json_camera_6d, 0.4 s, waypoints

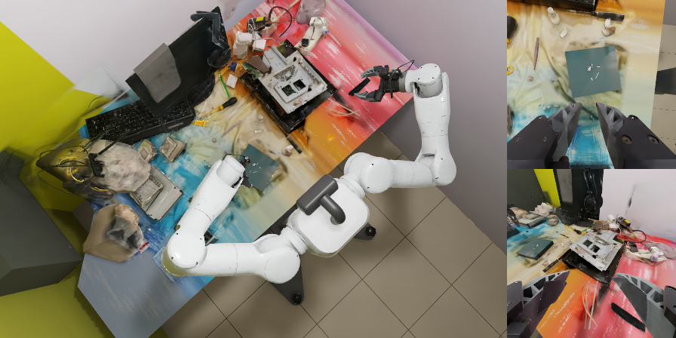R 427 -331 1329, -76 -10 64, 31 -93 22, 79. L -55 24 1364, 13 4 99, 75 65 -13, 23. Camera 1494, -1 -20 -98
{"right": {"position": [0.427, -0.331, 1.329], "rotation": [-0.573, -0.362, -0.735, 0.308, -0.926, 0.217], "gripper": 0.079}, "left": {"position": [-0.055, 0.024, 1.364], "rotation": [0.652, -0.756, -0.058, 0.746, 0.654, -0.125], "gripper": 0.023}}

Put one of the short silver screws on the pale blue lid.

{"right": {"position": [0.427, -0.331, 1.329], "rotation": [-0.573, -0.362, -0.735, 0.308, -0.926, 0.217], "gripper": 0.079}, "left": {"position": [-0.018, 0.005, 1.419], "rotation": [0.799, -0.591, 0.111, 0.601, 0.782, -0.162], "gripper": 0.023}}
